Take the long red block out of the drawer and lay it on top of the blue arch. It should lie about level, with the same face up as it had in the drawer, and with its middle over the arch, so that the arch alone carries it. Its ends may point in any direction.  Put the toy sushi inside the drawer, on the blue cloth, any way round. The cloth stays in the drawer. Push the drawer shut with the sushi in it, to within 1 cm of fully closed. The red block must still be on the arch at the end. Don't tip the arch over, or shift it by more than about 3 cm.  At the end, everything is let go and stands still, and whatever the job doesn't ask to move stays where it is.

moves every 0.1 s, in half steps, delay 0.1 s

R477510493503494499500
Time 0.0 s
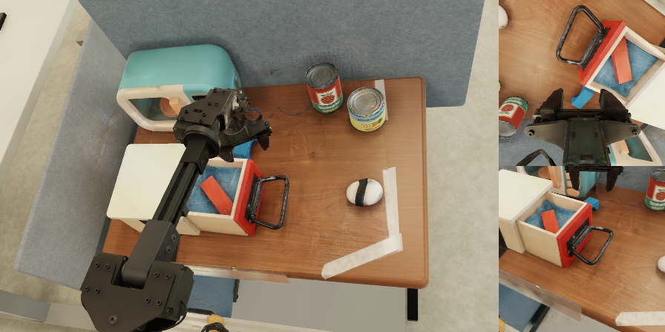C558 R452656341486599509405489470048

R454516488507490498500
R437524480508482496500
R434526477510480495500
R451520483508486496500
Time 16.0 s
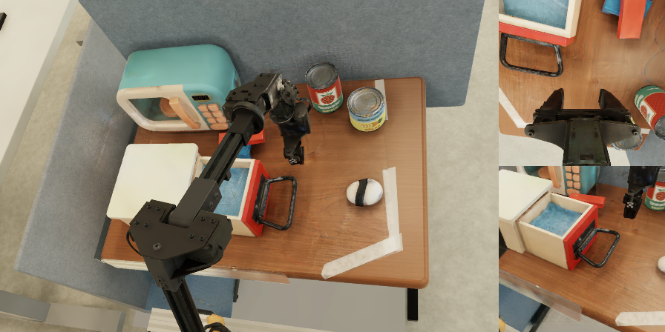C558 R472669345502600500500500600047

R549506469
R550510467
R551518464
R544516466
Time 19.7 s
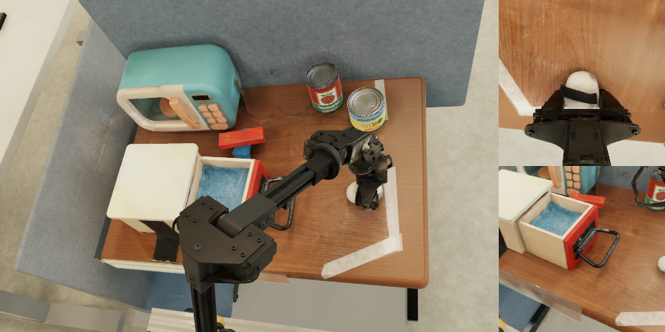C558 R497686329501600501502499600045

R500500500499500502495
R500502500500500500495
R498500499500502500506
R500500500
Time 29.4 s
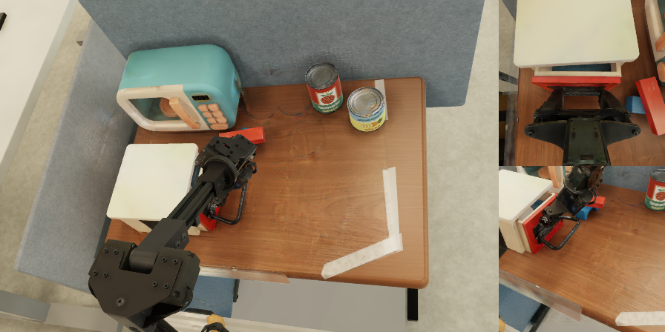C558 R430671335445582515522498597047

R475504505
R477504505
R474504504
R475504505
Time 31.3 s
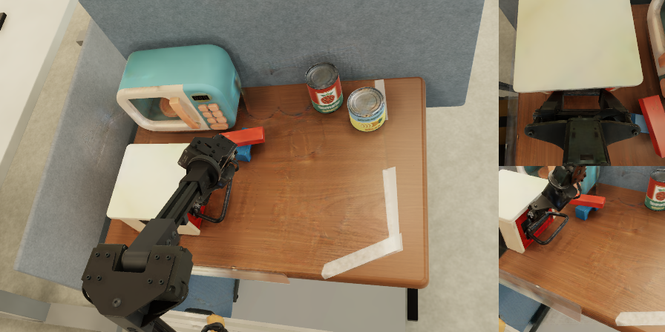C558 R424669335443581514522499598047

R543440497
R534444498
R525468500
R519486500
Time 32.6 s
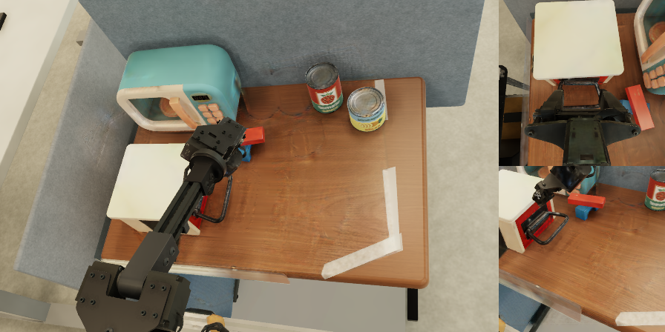C558 R430658335443581515523498597047

hold
hold
hold
hold
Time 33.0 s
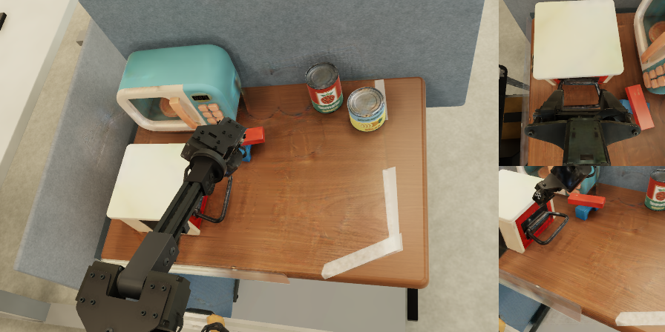C558 R431658335443581515523498597047

hold
hold
hold
hold
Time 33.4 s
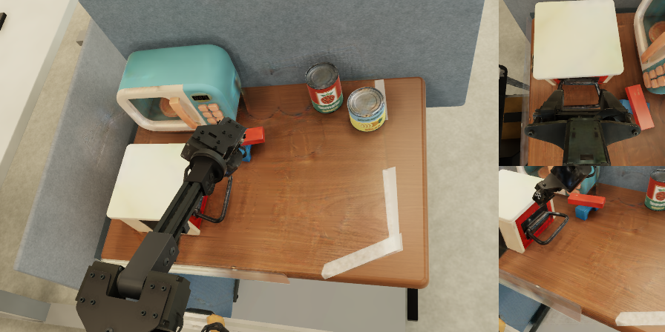C558 R431658335443581515523498597047

hold
hold
hold
hold
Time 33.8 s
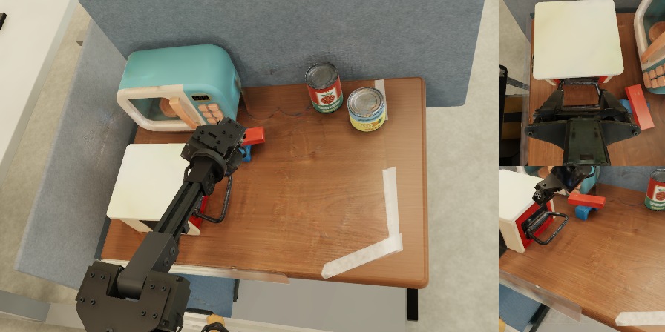C558 R431658335443581515523498597047

done
